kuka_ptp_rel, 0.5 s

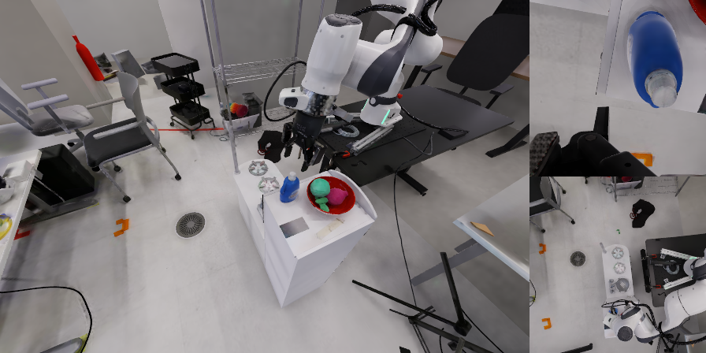R joints 25 31 1 -93 -6 135 15, 663 306 546, 18 2 -98, -24 97 -2, 72. Camera 911 675 951, -25 -63 -73, -93 37 0

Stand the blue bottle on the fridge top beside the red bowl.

PTP_REL {A1 0.02, A2 0.01, A3 -0.02, A4 0.08, A5 0.02, A6 -0.07, A7 -0.01}
GRIP(72.4)
